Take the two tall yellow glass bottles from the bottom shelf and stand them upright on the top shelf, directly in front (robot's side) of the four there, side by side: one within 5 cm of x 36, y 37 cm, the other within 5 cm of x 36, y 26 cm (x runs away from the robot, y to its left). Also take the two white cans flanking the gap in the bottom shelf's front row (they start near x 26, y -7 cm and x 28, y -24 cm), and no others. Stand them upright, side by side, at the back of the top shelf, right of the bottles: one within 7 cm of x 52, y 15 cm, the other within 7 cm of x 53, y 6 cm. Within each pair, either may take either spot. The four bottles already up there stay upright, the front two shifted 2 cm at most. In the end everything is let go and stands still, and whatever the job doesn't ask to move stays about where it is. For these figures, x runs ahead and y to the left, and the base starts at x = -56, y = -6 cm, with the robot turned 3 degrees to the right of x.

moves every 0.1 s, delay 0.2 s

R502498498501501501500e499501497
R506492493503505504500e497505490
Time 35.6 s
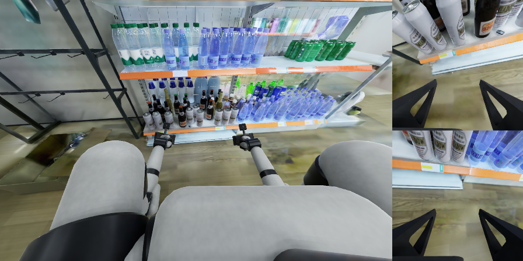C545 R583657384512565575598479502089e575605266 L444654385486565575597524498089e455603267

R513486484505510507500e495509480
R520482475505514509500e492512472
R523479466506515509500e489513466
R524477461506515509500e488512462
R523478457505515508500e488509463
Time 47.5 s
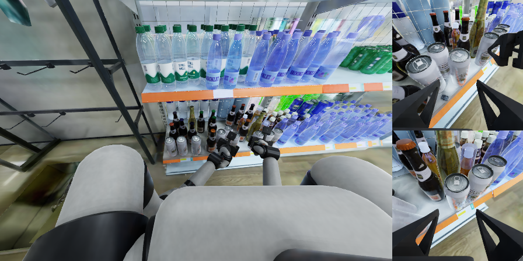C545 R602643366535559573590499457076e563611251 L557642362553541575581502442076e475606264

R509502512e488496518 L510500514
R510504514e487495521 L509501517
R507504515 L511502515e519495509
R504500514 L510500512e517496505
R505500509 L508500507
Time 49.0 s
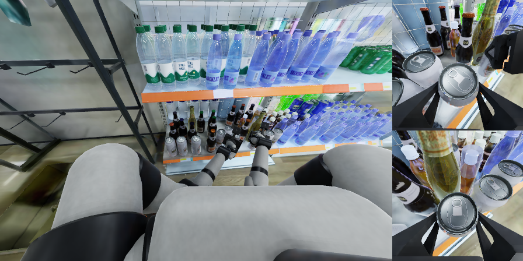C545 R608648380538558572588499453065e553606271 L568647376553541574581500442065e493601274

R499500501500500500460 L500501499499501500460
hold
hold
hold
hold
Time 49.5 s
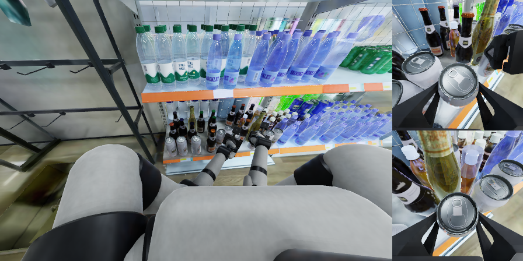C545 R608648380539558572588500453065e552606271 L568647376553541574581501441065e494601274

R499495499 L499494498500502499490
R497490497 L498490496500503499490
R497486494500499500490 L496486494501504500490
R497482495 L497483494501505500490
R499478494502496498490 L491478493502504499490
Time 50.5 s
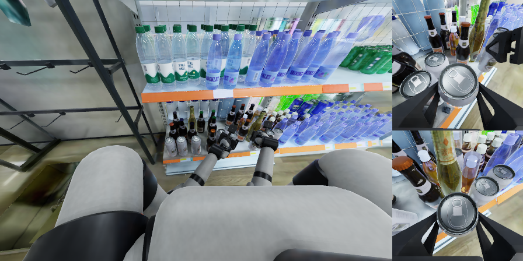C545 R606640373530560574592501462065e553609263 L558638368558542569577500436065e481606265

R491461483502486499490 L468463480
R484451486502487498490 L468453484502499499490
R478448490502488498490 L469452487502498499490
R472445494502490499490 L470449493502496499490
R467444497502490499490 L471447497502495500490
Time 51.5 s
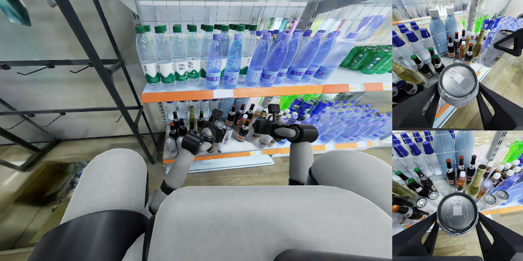C545 R587604362503560580600503494065e580607254 L531602354555544571580498440065e463608255

R493471498500497498490 L488470501502497501490
R490475497500497499490 L489472500502497500490
R492474499504500498490 L493473504504498500490
R489467499501496499490 L487464503503496500490
R489473497500496499490 L488472500501497500490
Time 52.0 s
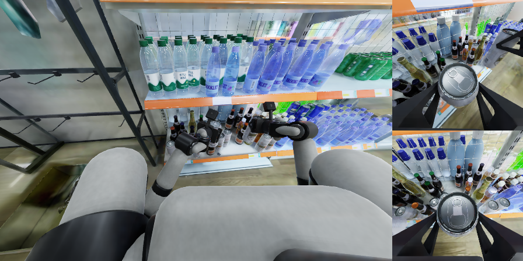C545 R580602362495559580600503504065e589603253 L525601354552542574582499443065e456606254

R493474498504501497490 L493476503503498500490
R489467500501497498490 L488466501502497500490
R488472497500497499490 L488472499
R492472498504501498490 L493475503503498500490e498468490
R492465500502498498490 L489463503503497500490e498467494
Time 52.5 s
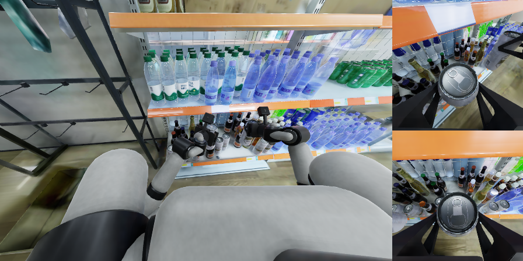C545 R574607360491561579600503509065e591602250 L520606352549543575584498446065e451605252

R491470497 L492470500
R493472497503501498490 L495473504503498500490e501468491
R490465500502498499490 L488463504503497500490e500468493
R490470497501498499490 L492469500
R493473498504500498490 L495473503503498499490e502469491
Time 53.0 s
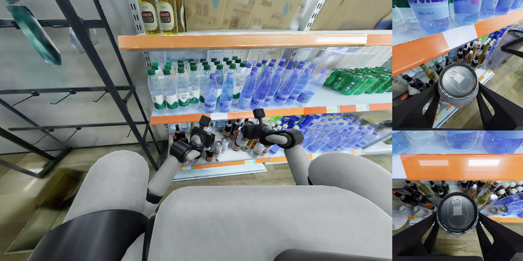C545 R571610360489560579599502512065e593601248 L516610352547543577586500448065e448604249

R495463500502498499490 L491462504503497500490e506470493
R494468497501499499490 L495468501
R497471500504501498490 L498472504503499499490e505474493
R494463501502498499490 L491462504503497500490e498471499
R492470498500498500490 L494469500
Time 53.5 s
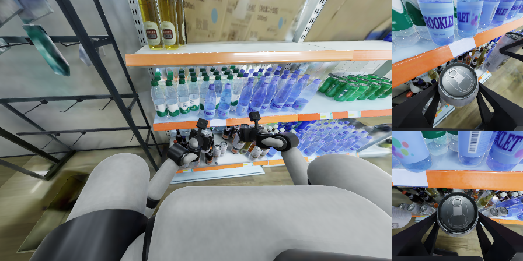C545 R567613359487559579599502515065e594601246 L514612352546543578586499450065e447604246

R496473500503501498490 L497473503503499500490
R497463503502499499490 L494461506503498501490
R495467498501499500490 L495467503e499472500
R495451505502497501490 L494449504504498499490
R497463501502499499490 L495462504503498500490
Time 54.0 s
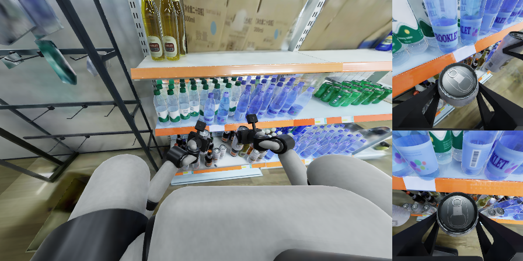C545 R564615358486561578599501517065e594601245 L512615351545544578587499451065e446604244

R498473499503502498490 L496473505503499500490
R501464502502500499490 L497461505503499500490
R497467498501500500490 L499467502
R500450506503499500490 L499449504503499499490e499468505
R500461502502500499490 L498462504e501470501
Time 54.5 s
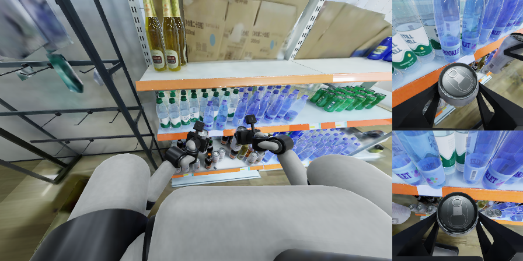C545 R563616357484561578598502518065e594601245 L510615351544543579588499452065e443603245

R499472500503502498490 L498472505503499500490
R501463502502500499490 L498462505
R498467498501501500490 L500468502
R502451506502499500490 L501448505503500498490e499469506
R501461502503501499490 L499460505503499499490e501470502
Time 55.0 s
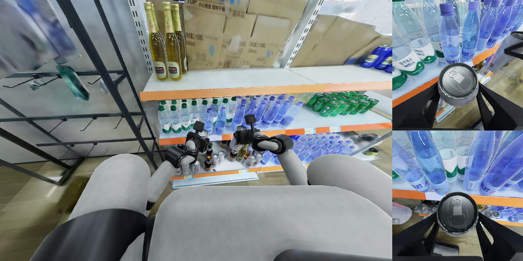C545 R562616357484561578598502519065e594601246 L510615351543544579588500452065e444603244

R499471500504502499490 L499471505503499499490
R500464502502500500490 L499461505
R500469498500501499490 L501467502
R502451506502499500490 L501447505504500498490
R500459503503500499490 L500459505503499499490e500470503
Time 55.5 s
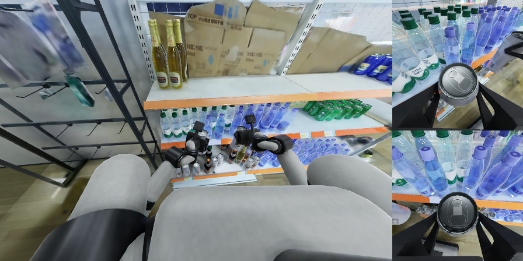C545 R562616357485561578598501518065e594601246 L510615351543544579588499452065e444603244

R500471501503501499490 L500472505503499500490
R501464501502499499490 L500461505
R499469498501500499490 L500467503
R502452504502499499490 L501447505504500498490
R501460501503501498490 L499460505503500499490e499466502
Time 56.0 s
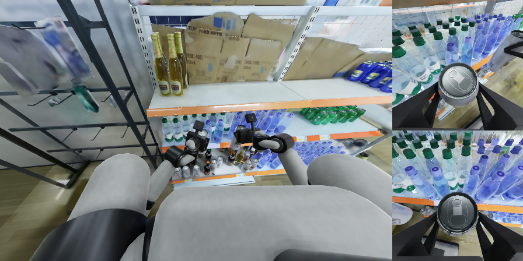C545 R562615358483560578598502520065e595600246 L510614351543544579588499452065e443602245

R500449503503497499490 L499449505503501500490
R501462499502499498490 L499462504
R501451502502496499490 L499449505503501501490
R500462500502498498490 L498463504e497465503
R500450501503495498490 L500449504503503500490e490459510
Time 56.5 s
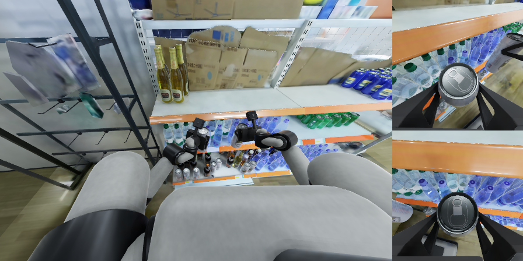C545 R562612358480560577597502523065e600596248 L510611351545543578587498451065e439599248

R500439501503491499490 L501439503502504499490
R501428502502487498490 L499425506504505500490
R503424505504486496490 L497419509506506501490
R498429504503485498490 L498424508504506501490
R496435503501485499490 L498429508503505501490
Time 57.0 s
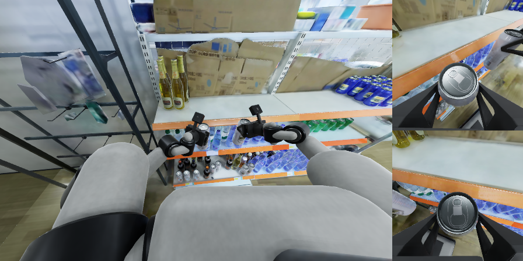C545 R563601358469559574593501537065e614580252 L510602351551543574583498444065e429589257

R496439512501490499490 L499433516503502500490
R496441520501494499490e502466529 L501435523504501500490
R493447527503498499490e497476535 L502445530504498499490e521504527
R490454530503500501490 L502455533503496499490
R490466530503502500490 L500467534503492499490
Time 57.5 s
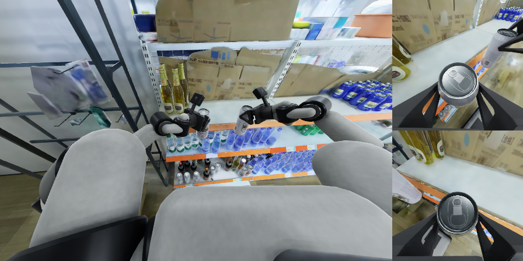C545 R561586362457560567584501553065e620566259 L510585356556544570578499438065e423576268

R492472532504503499490 L498474534503490499490
R490481534504505498490 L499483535502486497490
R487487535503505499490 L497491537502483498490e566528515
R490487525503503500490 L498491526502488497490
R490486525504503500490e480508523 L501491523502490497490
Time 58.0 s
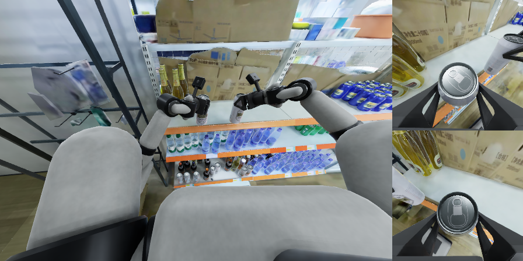C545 R555578378459561568586502551065e613562276 L508576374542544579588502452065e447590280

R489489532503505499490e474509527 L498493531501486498490
R488492526502504500490 L498493527502487499490e541502511
R487489524503502500490 L500491525502490499490
R489487532504503499490 L503492530502492498490
R489489535503504500490e472499525 L501491534502491499490
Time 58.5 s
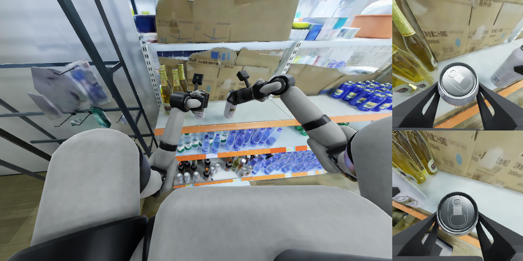C545 R549579390462561570589502546065e602566288 L506577387524543587596501473065e467595284

R484489533503501501490e471499524 L498486535503492500490e526486517
R480488534503500502490 L499484538504494499490e525483518
R483488536503501500490 L501486538504496499490
R488485524503500500490 L504486525503498499490
R487484524504499501490 L502484526504499499490
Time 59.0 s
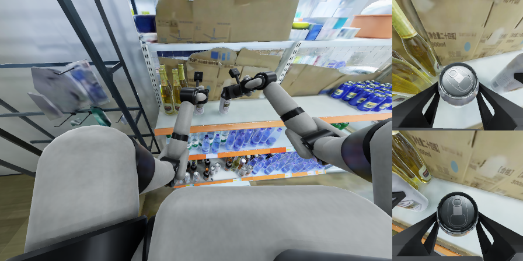C545 R544581406466561572591501542065e590564298 L505580403513544589599501485065e477590291

R487487532504500500490e475483518 L502484534504500499490e517480516
R485491537 L501486538504500500490e520475519
R485487523 L505484524504500499490
R484484522503498501490 L508484523504501499490
R487488526503499501490 L505487527504501500490
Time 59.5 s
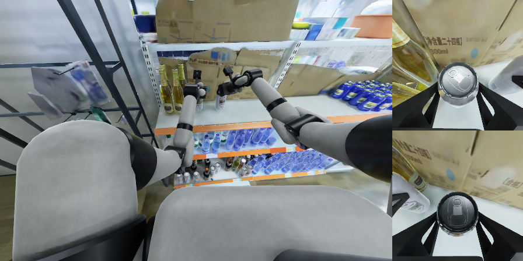C545 R540584420468561572591500541065e579557306 L503582417511544589599500487065e483583298

R491491520 L502487522503500500490
R490493512503500501490 L503490514503500500490e510488506
R492494511504499501490 L506492511504501500490e511493503
R496496509503500500490 L506494509504501499490
R498496506 L504498505
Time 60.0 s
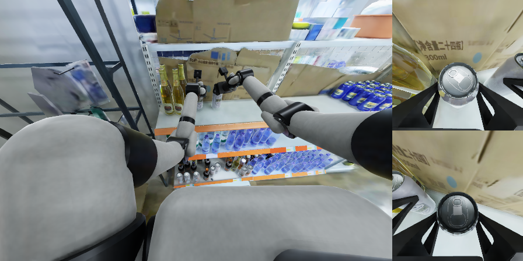C545 R536586427467561572591501542065e570551310 L504585425512544589599500487065e485577302

R498494505 L502497503
R499497503 L502496503
R500498502 L502497502
R500501502 L502499502
R501503501 L502502501
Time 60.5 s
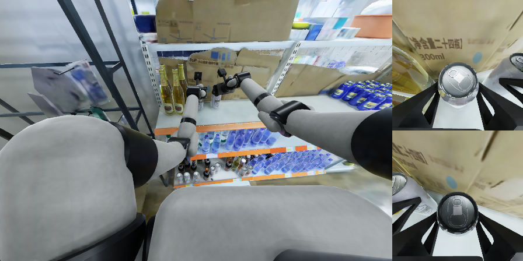C545 R534588429466560573591500542065e567550311 L505587427513542590599500486065e487577302

R500505501 L502503501
R501504500 L502501501
R501502500 Le506499499
R502502499 Le506499499
R502502499
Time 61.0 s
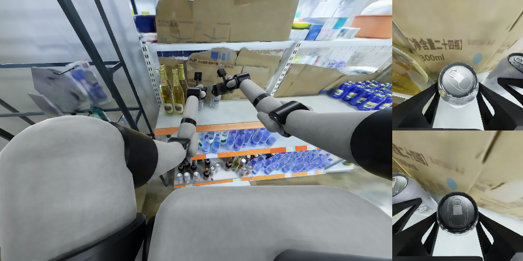C545 R534588430466558574591499542065e566551311 L505587428513540591599500486065e487577302

R502503499 L501502499
R502503499 L501502500
R502503499 L501502500
R502503499
R501503499
R501502499
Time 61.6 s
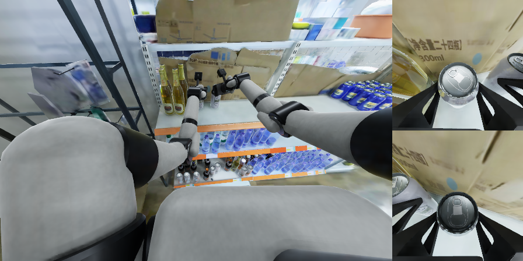C545 R534588430466558574591499542065e567551311 L505587428513540591599500486065e488577301

hold
hold
R500500500500500500523 L500500500500500500515
R500500500500500500523 L500500500500500500515
R500500500500500500521 L500500499499500500514
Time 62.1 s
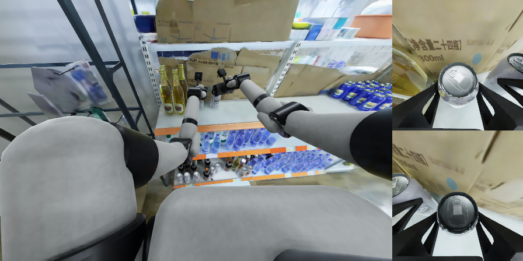C545 R534588430466558574591500542065e567551311 L505587428513540591599500486065e488577301

R500496501 L499497500
R500494501 L499496500
R500495501 L499497500
R500496501
R500497501 L499498500
R499496501 L499498500
R500497500
hold
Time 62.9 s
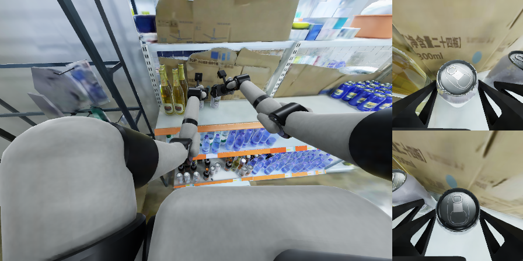C545 R534590429466558574591500542086e567552311 L505589428513541590599500486079e488577301

hold
hold
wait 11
R503499492 L499498492501501500500
R506499484 L498498483501502500500
R515503475 L498504471500504500500
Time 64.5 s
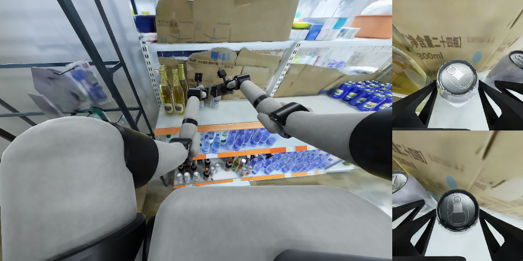C545 R534588429465557574591500542086e568553310 L505588427513540591599500486079e488578300

R522509469499501500500 L496513464498506501500
R519510475 L495513472498504501500
R518511474501502500500 L496511472499504500500
R516508470502502501500 L500508467501506500500
R518510466502502501500 L499509462501507500500
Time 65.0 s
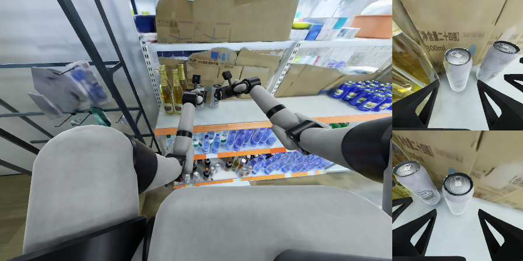C545 R539588419465556575591500542086e582562303 L503587416518539590598501480079e483589293

R519510479 L498514474499504500500
R517510479502502501500e512524477 L499513475500505500500
R516506473504502502500e512530470 L502510468502507499500
R518511467505502502500 L500511462502508500500
R516516477 L500514474500505500500
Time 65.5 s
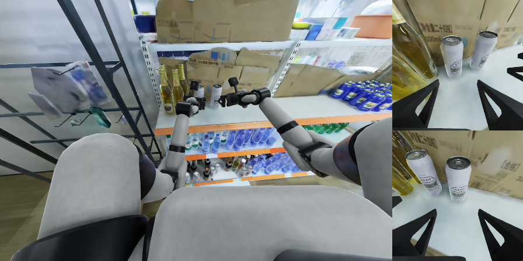C545 R544590406465551578591500541086e592573292 L502589402526537589596500472079e476598282

R515514478502503501470 L501511475500505500477
R517503475506503502470e506523466 L502508469502507499477
R518506468506503503483e505526458 L501510463503508499488
R512516477 L501513474500505499500
R511515477502501501500 L500511475500505499500
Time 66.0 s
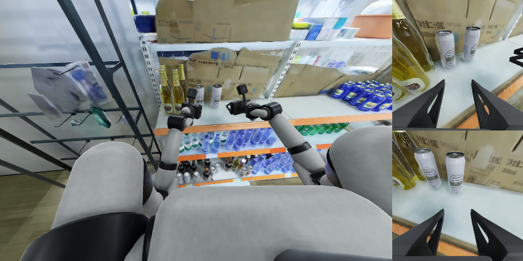C545 R552592391467541585593499537054e599585275 L501591385537532587592501460055e467605267

R514505474506502501500 L499507470503507499500e480503469
R518509468506502502500e501517455 L498510463503507499500e476503462
R511514476e496515467 L499514474500504500500
R511516478503502501500 L499513477501504499500
R513512477506502502500 L499514473502506498500
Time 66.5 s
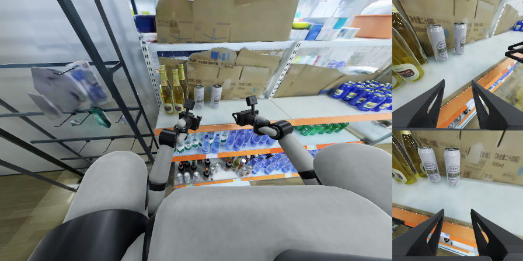C545 R559598378468535588594500534055e601593257 L501596370547529584587501451055e459608252

R516518474505502502500 L498519470501506498500
R516528477504503501500 L497527474501503499500
R516528480507503501500 L494529479503502500500
R513524485505503501500 L496528482e486492477
R515530490503503501500 L496532488500501499500e487492485
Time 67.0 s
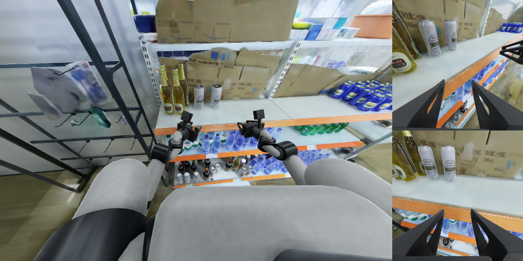C545 R565604368471525592595500530055e599597241 L501601360555523580583500444055e448606240

R514530495506503501500 L496533493502499498500
R514534495506504501500 L496538493
R510539495504503502500 L498541493500499499500
R511535499505503501500 L499537496502499498500
R512535501506504501500 L499538497502499497500e506502499
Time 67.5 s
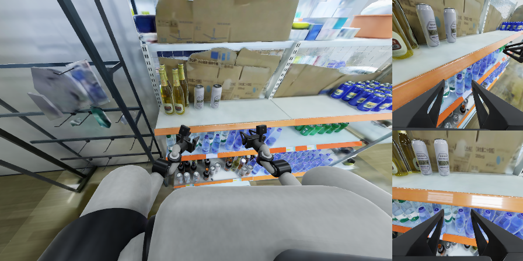C545 R572617364476514596597500524055e595600232 L498616355555519581583501444055e445604232

R507521501504502500500 L501525497e503500501
R506519502504502500500 L500524499501499499500
R508523503506502500500 L499526501503498498500
R510537501504503501500 L499538498
R505524501 L501524498
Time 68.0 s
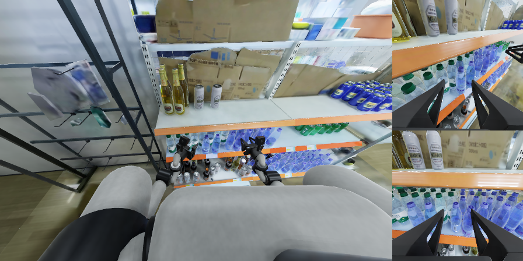C545 R578634363482503598598500518055e587605234 L496633354554514583584501446055e449605231

R503520503502501500500 L500521499501499499500
R507520505505502499500 L499524501503499498500
R509534503503503500500 L498536498
R503523501 L500522498
R503520503501501500500 L498519501502499499500
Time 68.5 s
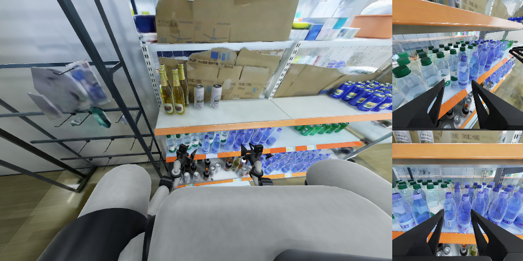C545 R583649363487498599599500513055e580608242 L494649354552512584585500447055e454608234

R506520506504502499500 L497522503503499499500
R508532505501503499500 L494535500
R501520505 L497520500
R499516508501501501500 L497518502501498500500
R504518509501502500500 L495522503503498500500
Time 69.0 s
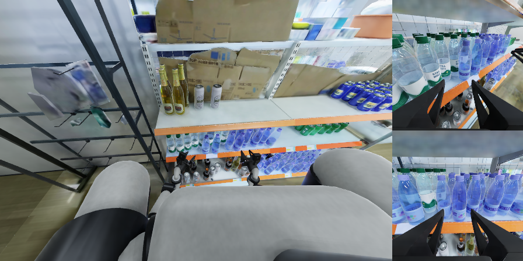C545 R587666361492498600600500508055e572608259 L492664352551512585586499448055e459610240

R501520506501501500500 L496523501
R499529502e490525509 L496529498
R501526500500500500500e490525506 L498522498
R501532501501501501500 L495531496499499500500
R499533503498502501500 L493536497
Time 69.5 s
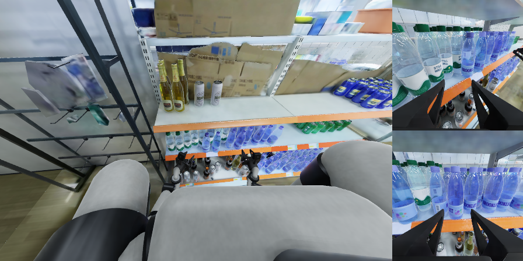C545 R590666364496497600600500504055e569605270 L490664354550510586586501450055e461610242

R500527503501500500500 L495529497
R505530501500502500500 L495530498
R504524500501501500500 L497519499
R503515501 L498517497500499499500
R505523501501501500500 L496523497500498499500
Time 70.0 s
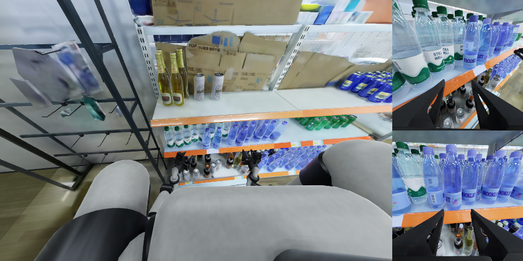C545 R591666364499497600600501501055e567604271 L488663354549510586587501450055e459610241

R508530500497503500500 L493535497
R507526502501502499500 L494529498
R507530501500502500500 L496528499
R504524501501501500500 L497517500
R503515501 L497518497499499500500
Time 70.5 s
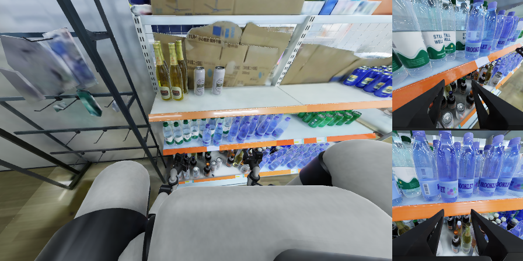C545 R594665365502497600600501498055e568604271 L486665352548511587587500452055e459610240

R505521501499502500500 L496524498499498500500
R506518501500502500500 L496521499
R507524501500502500500 L494528500
R504521501501501500500 L495520501
R507527501499502500500 L493528501500498500500
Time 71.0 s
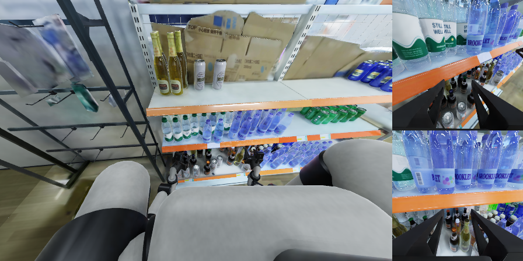C545 R596664365504496600600501496055e568604272 L485662353549510587587500451055e458609239

R506521501500502500500 L495520501
R504514502 L495518498
R505521502499501500500 L496521503500498500500
R505518502500501499500 L495519502
R506525502499502500500 L494527504
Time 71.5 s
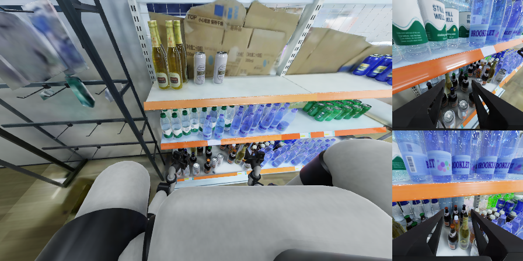C545 R597664365506496600600501494055e568604272 L483661354548510587588500452055e457610239

R504522501501501500500 L496519504
R506526502500502500500 L494528504500497500500
R504521502501501499500 L497519503
R503514502 L496517500
R504521503498501500500 L496522507
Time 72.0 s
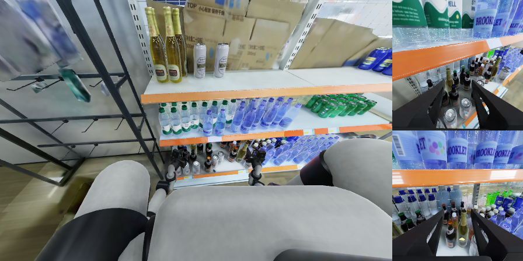C545 R600663366509496600600501491055e568603273 L482659356546510588588500453055e457609240

R504518504500501500500 L495521505
R505524504499501500500 L496524510500498500500
R503522502500501500500 L499516508
R505526503499502500500 L497527509500498499500
R503520503501501499500 L498519506
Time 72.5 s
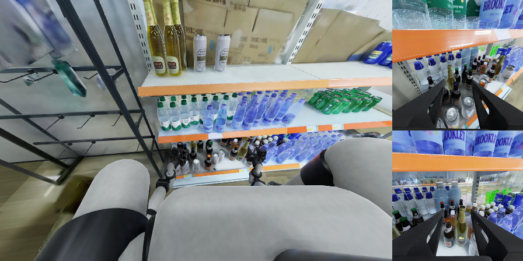C545 R601662367510496599599501490055e569603273 L481658359545510589589501455055e457609241

R502514503 L498514504
R502522504 L499517511500498500500
R504528506497501501500 L497530518
R503523506501501500500 L498522515e497526512
R501527506 L499521517
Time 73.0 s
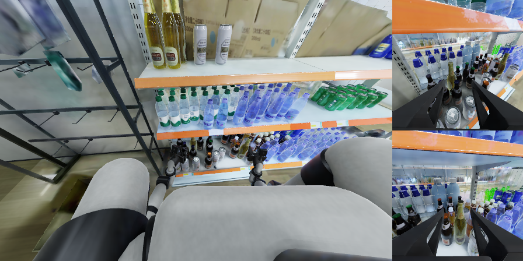C545 R603661368512496599599500488055e569603274 L480656362544510589589500455055e457609243

R501524504 L499519511501498500500
R502524507500500499500 L502524517
R504526510 L506525525
R502527512498501500500 L507528531
R500521509501500500500 L506516520
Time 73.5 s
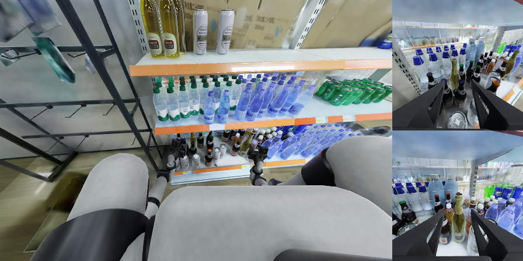C545 R605660370514496599599501486055e570602275 L479653370542510590591500458055e457608249

R498514505 L504509509
R499515506 L506513515
R500515510 L509518523499499500500
R501515512 L511512528
R500515510 L511510524
